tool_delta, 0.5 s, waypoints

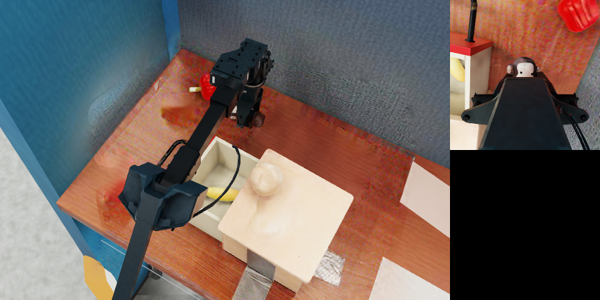R 40 795 530, -3 100 0, 33 1 94, 30. Camera 879, 0 87 50, 100 0 0

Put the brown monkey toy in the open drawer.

R505395437499497567493
